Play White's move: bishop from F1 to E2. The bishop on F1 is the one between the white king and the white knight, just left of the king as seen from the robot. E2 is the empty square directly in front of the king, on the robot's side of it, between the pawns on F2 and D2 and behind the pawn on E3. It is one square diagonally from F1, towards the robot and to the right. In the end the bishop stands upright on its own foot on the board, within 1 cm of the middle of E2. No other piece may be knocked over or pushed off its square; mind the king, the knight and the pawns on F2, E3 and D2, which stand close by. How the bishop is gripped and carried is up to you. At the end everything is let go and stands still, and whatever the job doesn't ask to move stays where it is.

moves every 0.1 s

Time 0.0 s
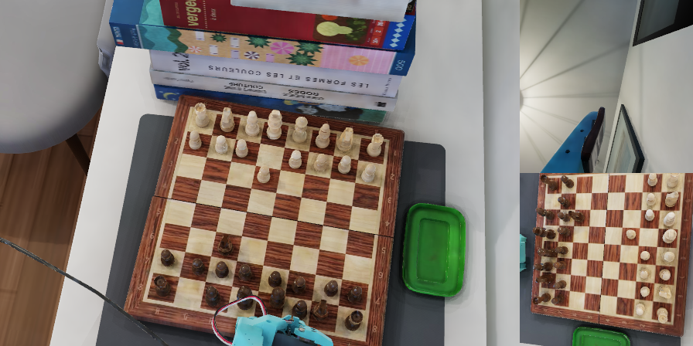C566 R507627268496407465596507473112

R500495506495499500460
R501489513490500501460
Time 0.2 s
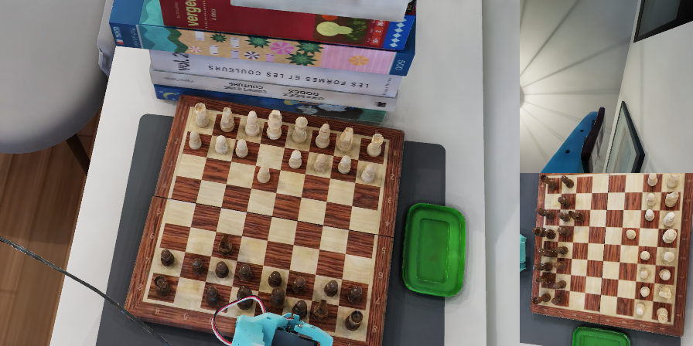C566 R508626270497405469596506473092

R501483525482498501460
R502478532477498501460
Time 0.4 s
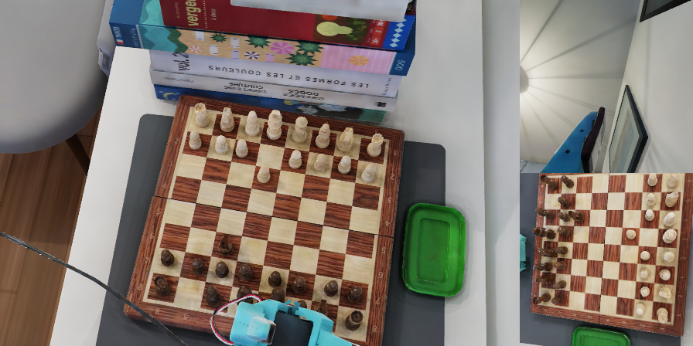C566 R508622276498401484596503473063

R502479542470496501460
R502480550466496502460
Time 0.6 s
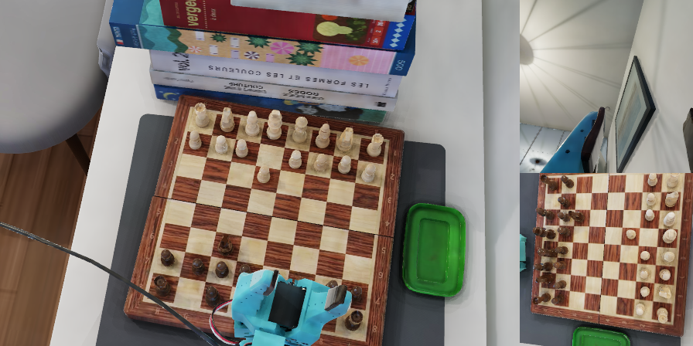C566 R509618286500400508597498475034

R502487552465495502473
R501495554464495503487
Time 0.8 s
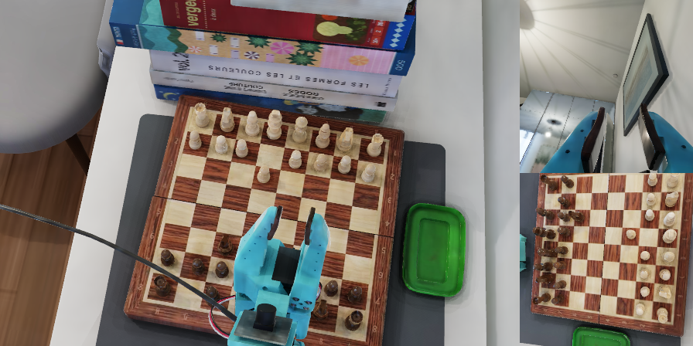C566 R510616297502406534598495479017

R500503554464496502500
R499510554463496503500
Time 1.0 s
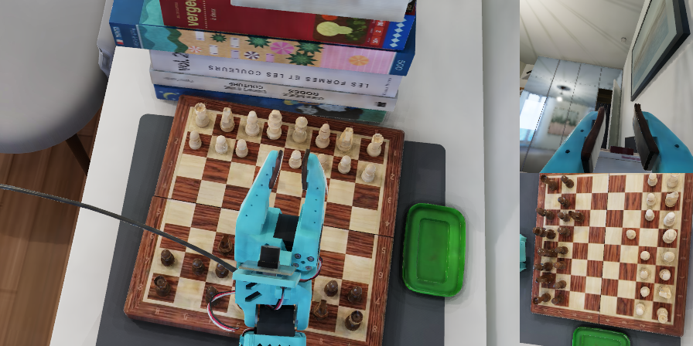C566 R510618309503419559598492483015

R498519553462495503500
R498525551462496503500
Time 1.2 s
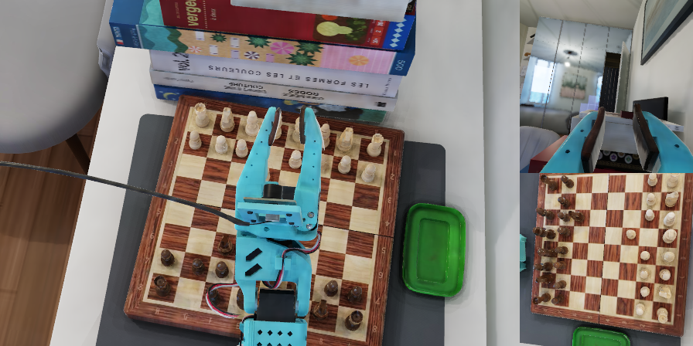C566 R510622320504439579599491489015

R497533547462496503500
R496539545462497503500
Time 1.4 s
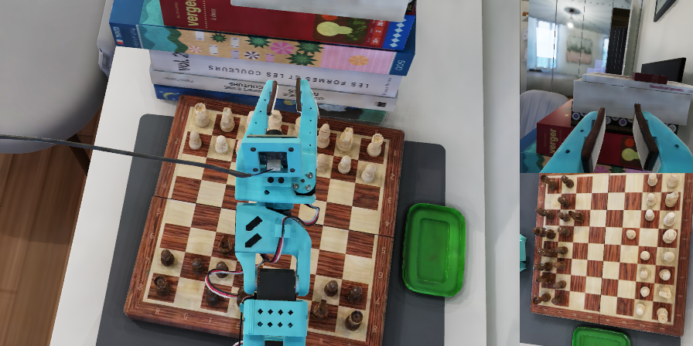C566 R510630330503464593599491493015

R496546540460497503500
R496551535460498503500
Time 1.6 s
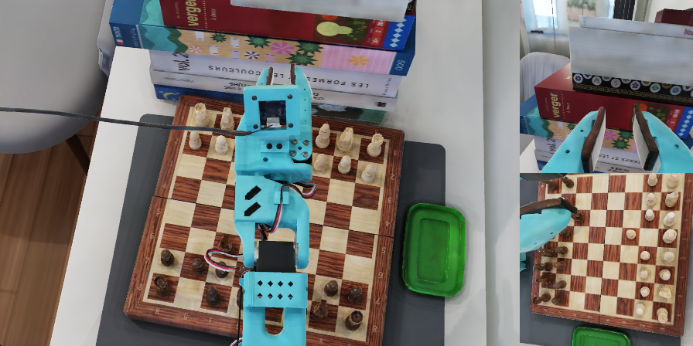C566 R510640338503493600600493497015

R495556528460498503500
R495561524459499503500
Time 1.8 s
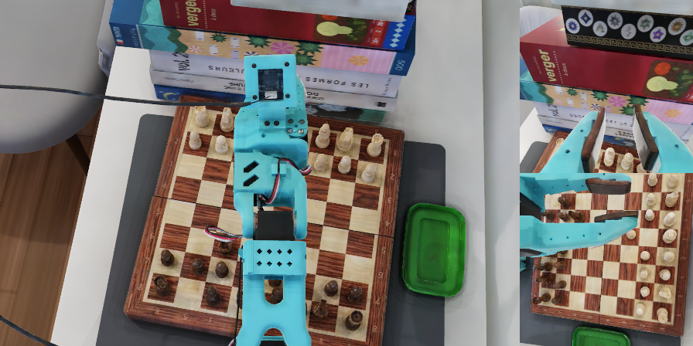C566 R509653344502523597600495499015

R495557515463499502500
R495553509467499501500
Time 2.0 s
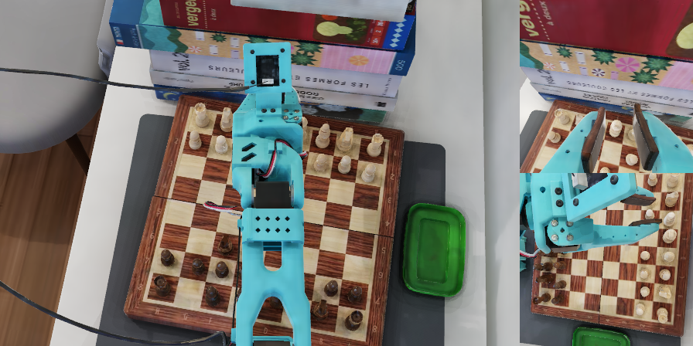C566 R508665347501547588600497501015

R496542504474499501500
R497535500479500500500
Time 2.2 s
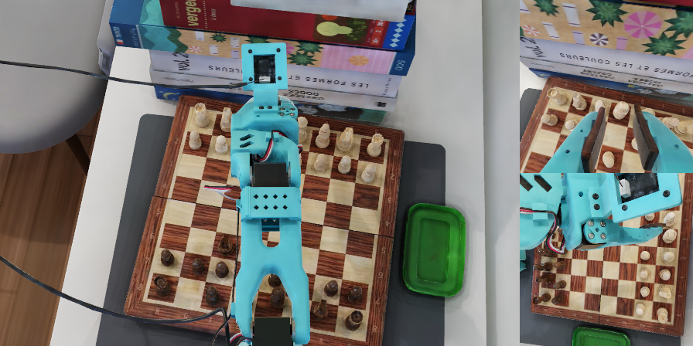C566 R508673347500562578600498501015

R498523499486500500500
R498515498490500500500
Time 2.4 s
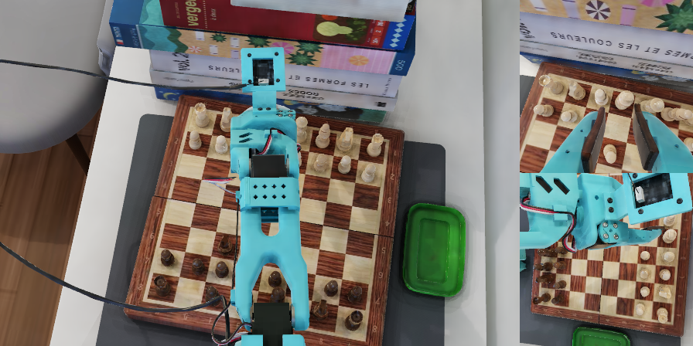C566 R508678347500569573600498501015

R498506498495500500500
R498501499
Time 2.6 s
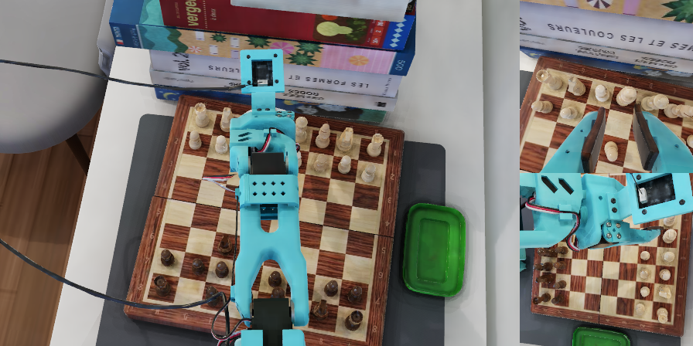C566 R507679347500571571600499502015

hold
hold
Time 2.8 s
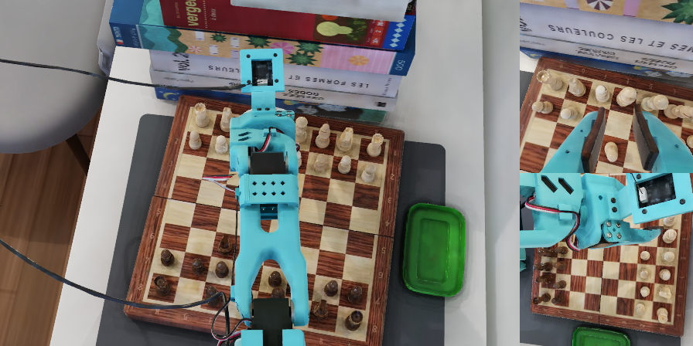C566 R507679347500570571600499502015

hold
hold
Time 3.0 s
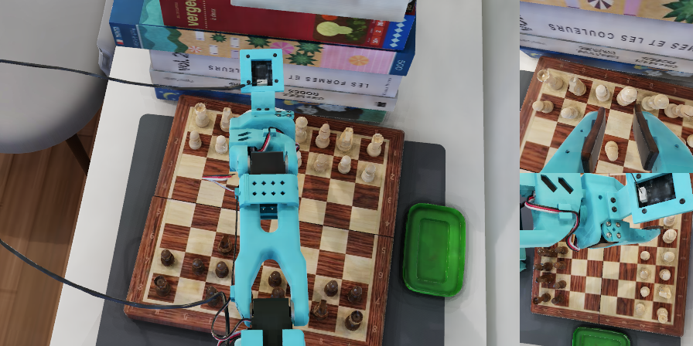C566 R507679347500571571600499502015

hold
hold
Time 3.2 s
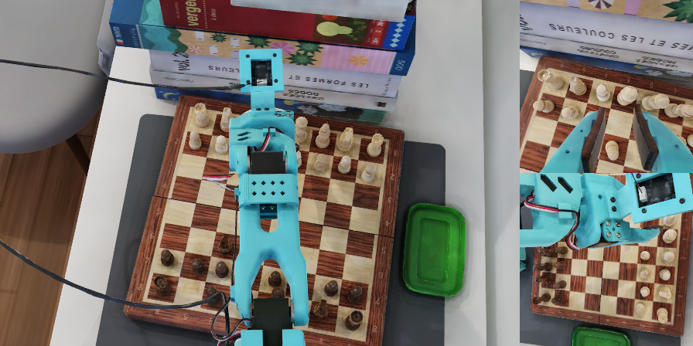C566 R507679347500571571600499502015

hold
R496502504500499500500
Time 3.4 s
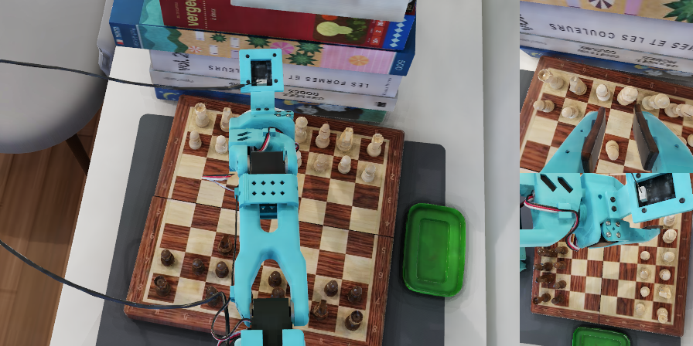C566 R507679347499571570600499502015

R492506508500498500500
R491512510500497500500
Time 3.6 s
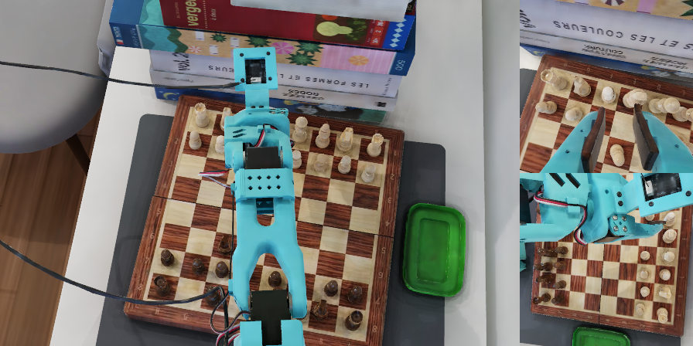C566 R505681349498572569600499504015

R490515512500497500500
R494518509
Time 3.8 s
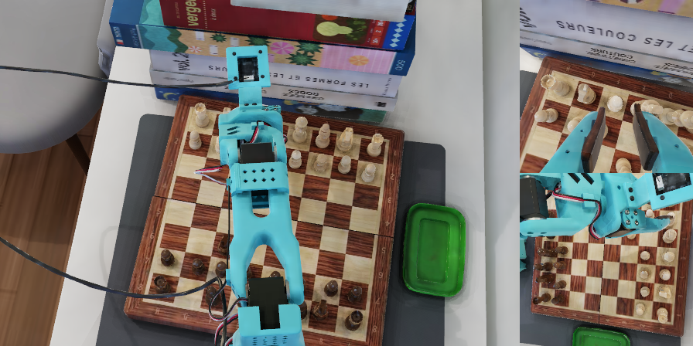C566 R503684351497572570600499506015

R498520506499499500500
R500518503
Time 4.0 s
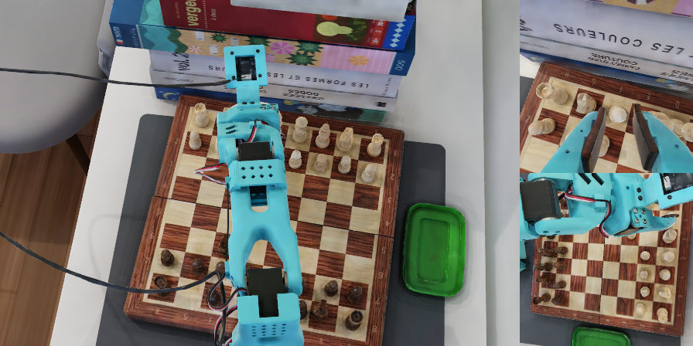C566 R503686353496571571600499506015

R500517500
R500513499
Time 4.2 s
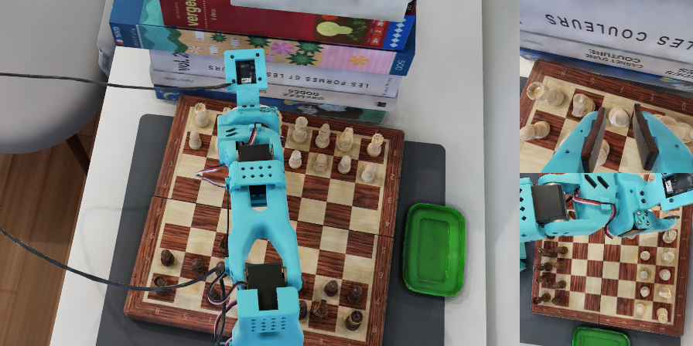C566 R503689353496571570600499506015

R500512498
R500509499
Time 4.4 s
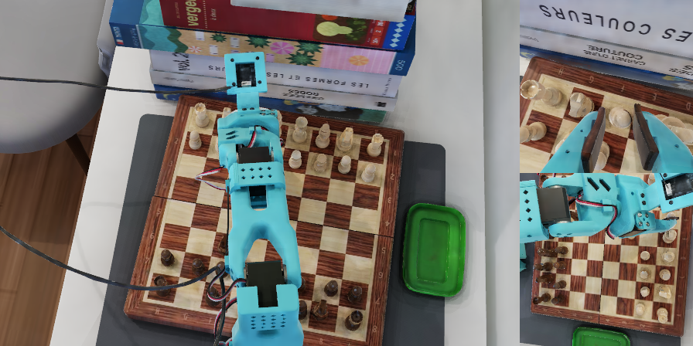C566 R503690353496571570600499506015

R500509498
R500506498
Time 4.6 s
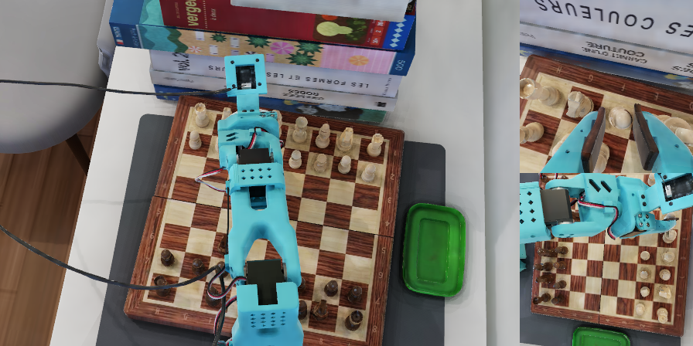C566 R503691353496571570600499506015

R500504498
R500503499
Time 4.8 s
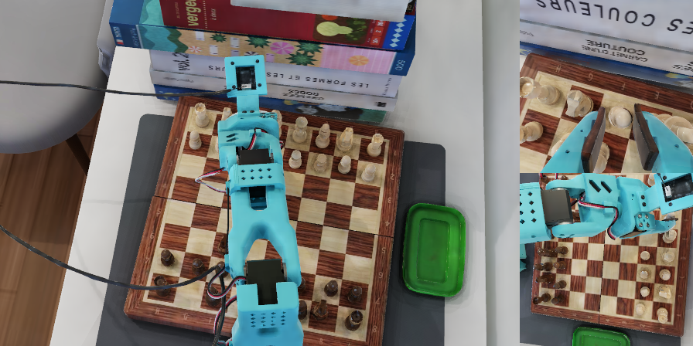C566 R503692353496571570600499506015

R500503499
R500502498
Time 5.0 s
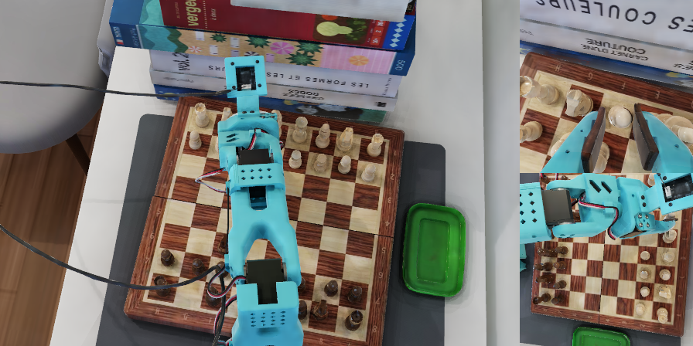C566 R503692353496572570600499506015

R500502499
hold
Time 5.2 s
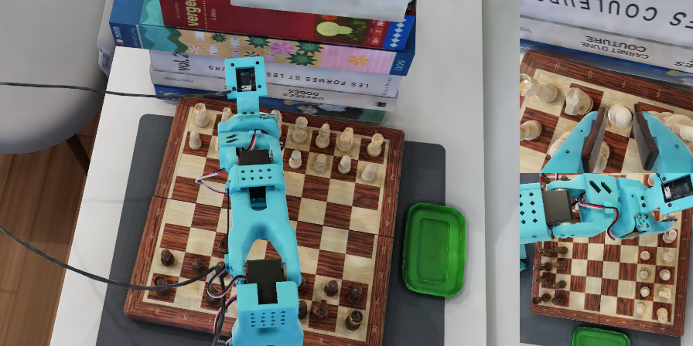C566 R503692353496572570600499506015

hold
hold
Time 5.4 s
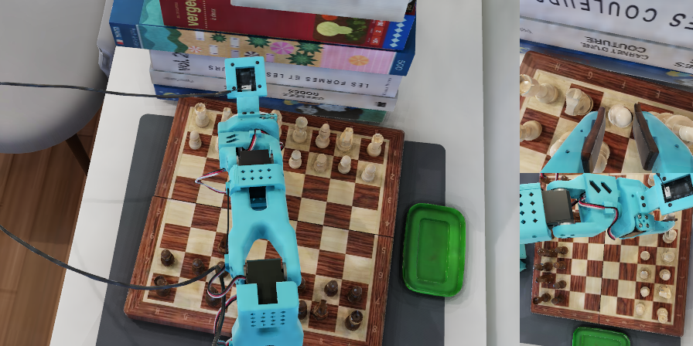C566 R503692353496572570600499506015

R500501499499500500493
R500500500500500500493
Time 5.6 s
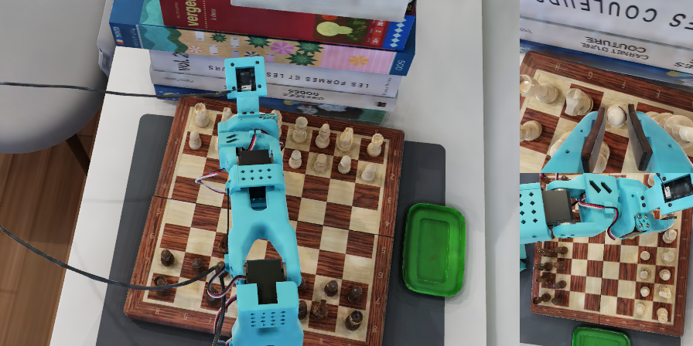C566 R503692353496572570600499506011

hold
hold
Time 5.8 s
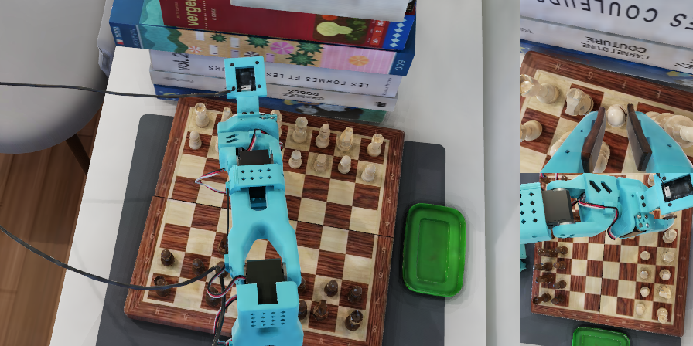C566 R503692353496572570600499506011

hold
R500495500
R500489501501500500490
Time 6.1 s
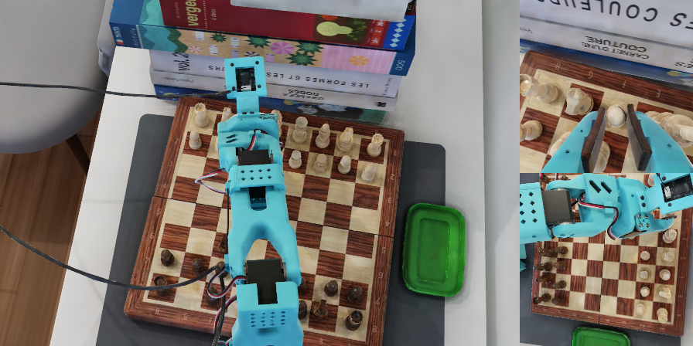C566 R503692353496572569600499506011

R500483502
R500479502502500500504
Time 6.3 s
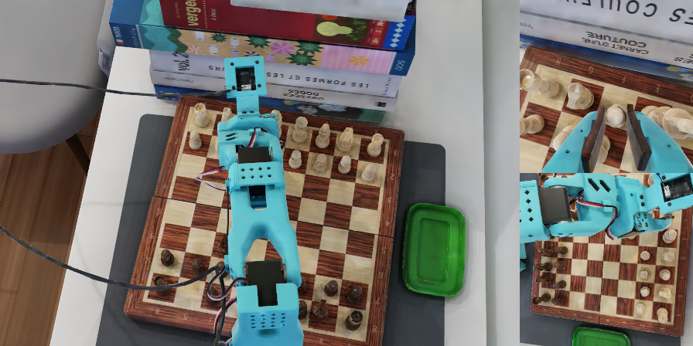C566 R503691352496574567600499506011

R502475501504500500500
R504476498503501500490
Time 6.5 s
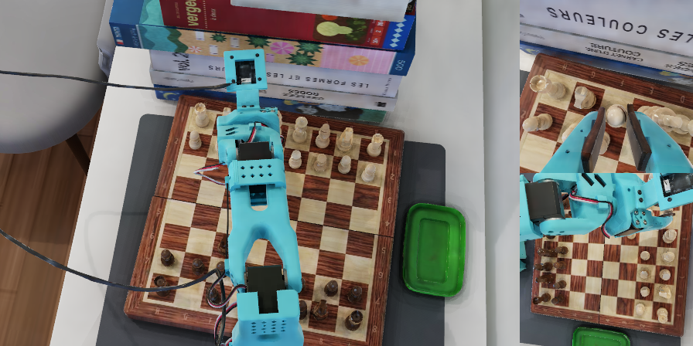C566 R503687352496574568600499506011

R507483491502502500490
R509489486503503500504
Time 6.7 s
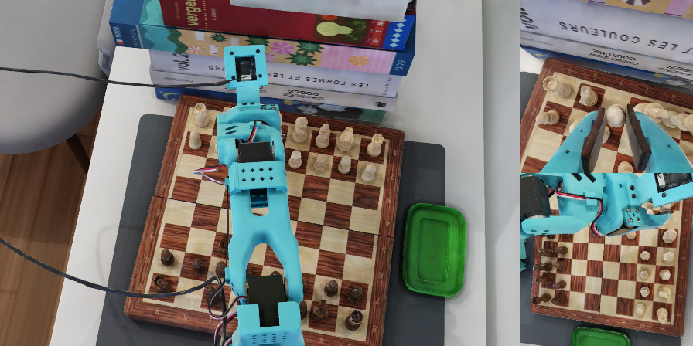C566 R503684350496572569600499506011

R513497484502504500500
R518499487502506500490
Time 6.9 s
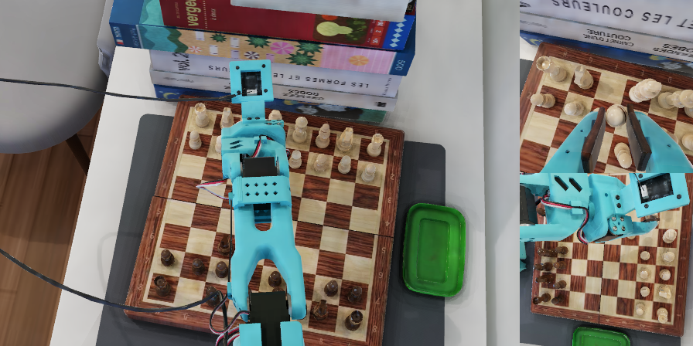C566 R505685346498573568600499504011

R515500492503506500490
R512504495502505500504
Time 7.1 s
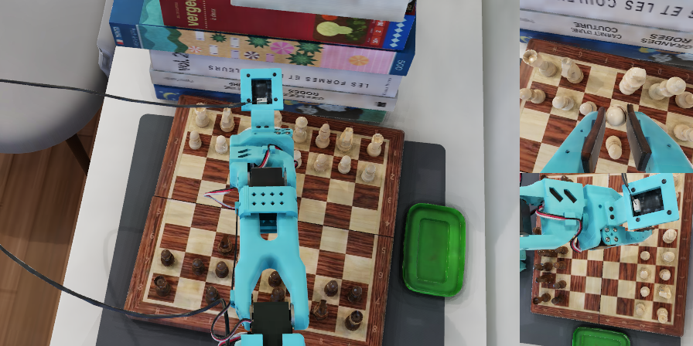C566 R507686344500573569600499501011

R508502498501503500500
R505498500501502500490
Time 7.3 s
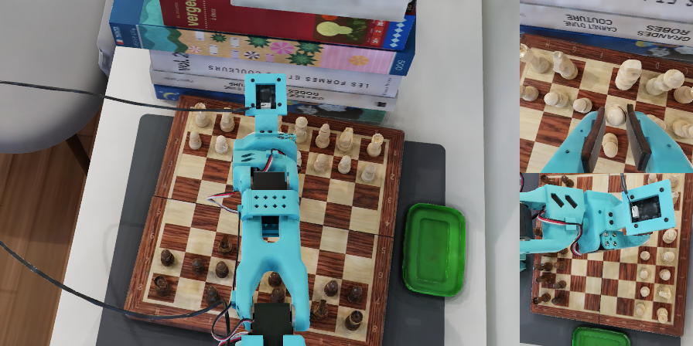C566 R508687344501573568600499500011

R503496501
R503496501502501500504
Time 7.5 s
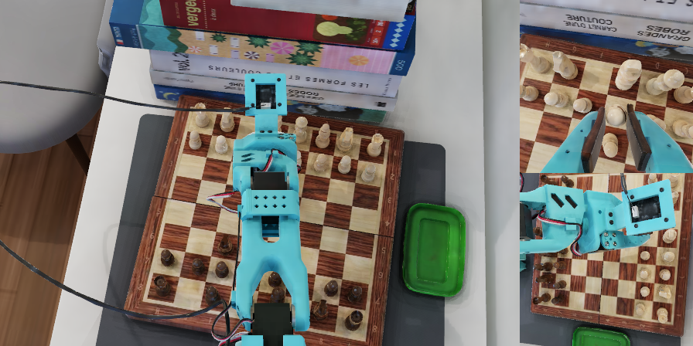C566 R508687344501573568600499500011

R504496501
R504496501502501500490
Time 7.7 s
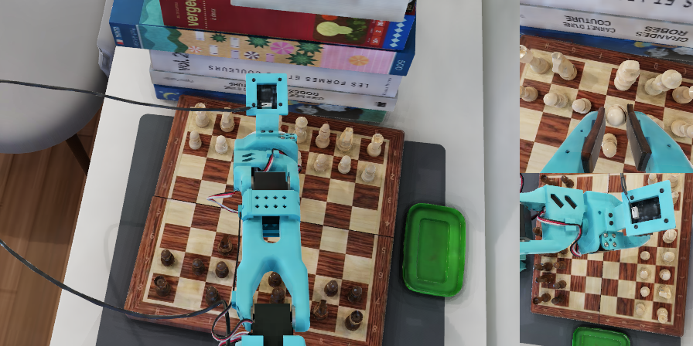C566 R509686344501573569600499499011

R502497501
R501498501501501500504
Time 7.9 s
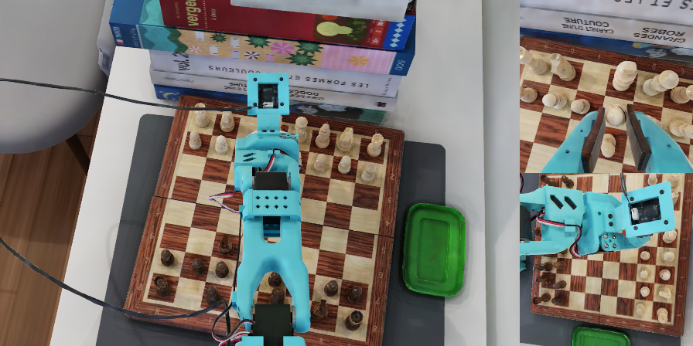C566 R509686344501572569600499499011

R501498500
R501499500501500500490
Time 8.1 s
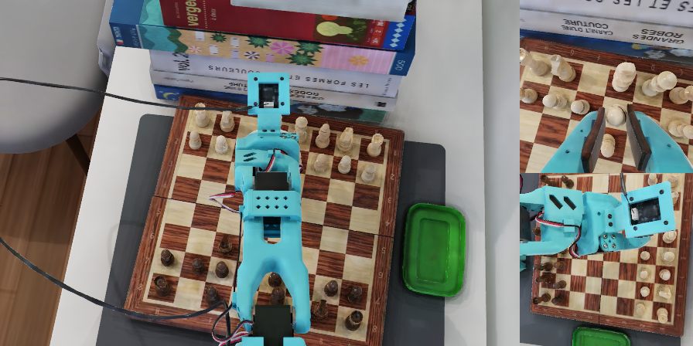C566 R509686344501572570600499499011

hold
R500500500499500500504
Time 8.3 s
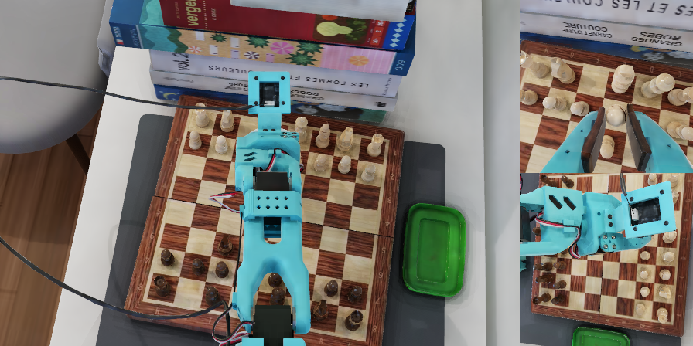C566 R509685344501571570600499498011

hold
R500506499499500500490
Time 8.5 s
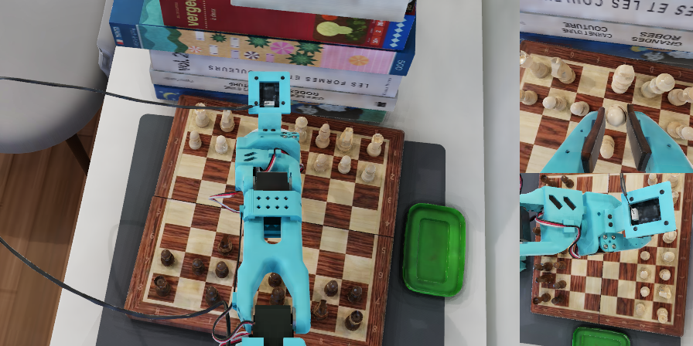C566 R509685344501571570600499498011

R500512499
R500515498498500500504
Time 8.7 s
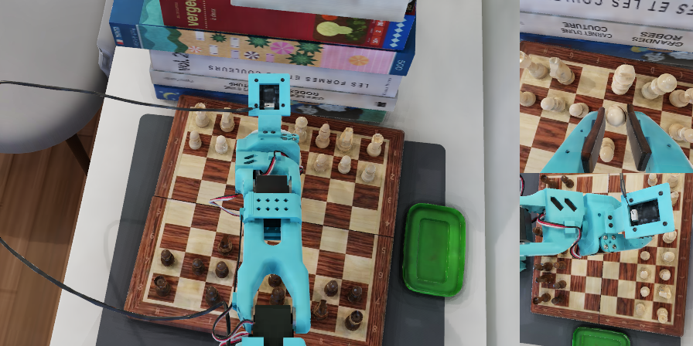C566 R509687344501570571600500498011

R500516498
R500515498498500500490
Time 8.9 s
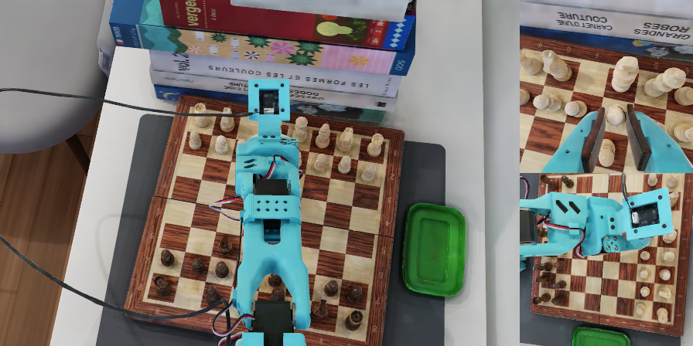C566 R509689344501571571600500498011

R500513498
R500510499498500500504
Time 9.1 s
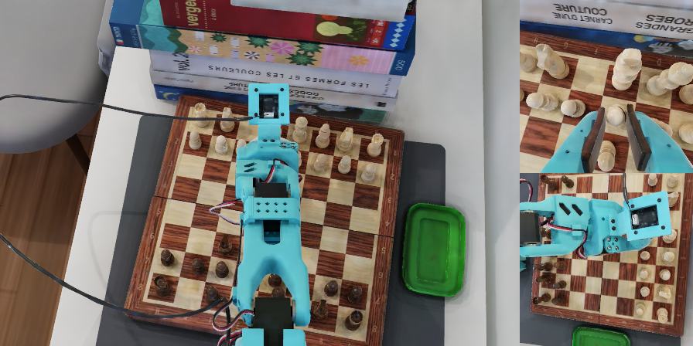C566 R509691344501571571600500498011

R500508499
R500506499498500500490
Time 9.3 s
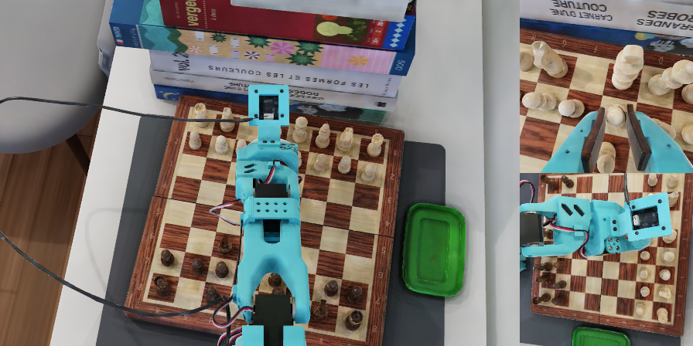C566 R509692344501571571600500498011

R500504499
R500503499499500500504
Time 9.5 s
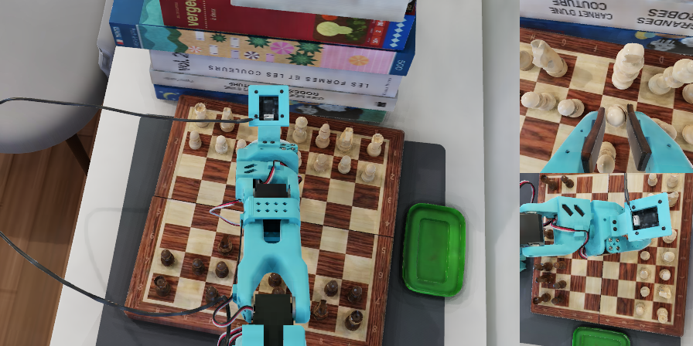C566 R509692344501571571600500498011

R500503499
R500503499499500500490
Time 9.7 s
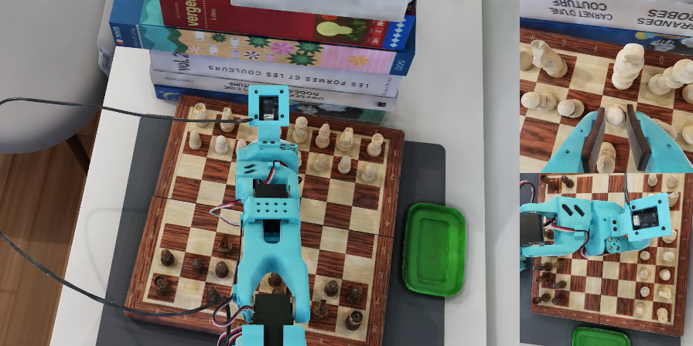C566 R509692344501571571600500498011

R500503499
R500503499498500500504
